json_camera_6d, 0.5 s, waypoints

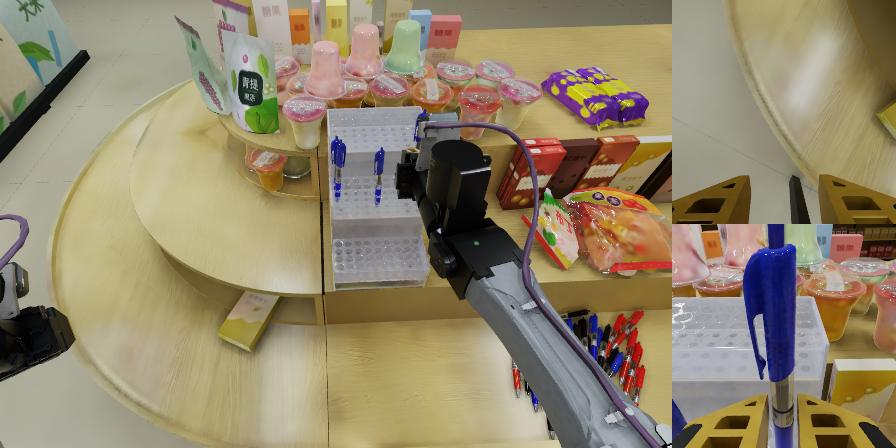R 137 -117 605, -4 -66 75, 100 -4 1, 10. L -396 159 492, -23 25 94, 87 -39 31, 30. Camera 777, -1 -66 -75
{"right": {"position": [0.137, -0.117, 0.605], "rotation": [-0.019, -0.752, -0.659, 0.999, -0.038, 0.015], "gripper": 0.010}, "left": {"position": [-0.396, 0.159, 0.492], "rotation": [-0.442, -0.887, 0.134, 0.868, -0.386, 0.313], "gripper": 0.030}}

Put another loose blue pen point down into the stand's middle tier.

{"right": {"position": [0.133, -0.104, 0.623], "rotation": [-0.041, -0.732, -0.680, 0.997, -0.071, 0.016], "gripper": 0.003}, "left": {"position": [-0.396, 0.159, 0.492], "rotation": [-0.442, -0.887, 0.134, 0.868, -0.385, 0.313], "gripper": 0.030}}
